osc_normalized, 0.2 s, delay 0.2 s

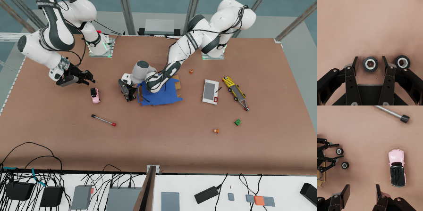R 435 -431 195, 1 33 -94, 16 -93 -33, 50. L 471 -228 15, 29 -46 -84, -85 -53 0, 52. Camera 839 28 932, -32 0 -95, -2 100 1

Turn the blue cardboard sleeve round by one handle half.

[0.000, 0.000, 0.000, 0.000, 0.000, 0.000, -0.13, -0.027, 0.042, 0.148, -0.001, 0.010, 0.004, -0.17]
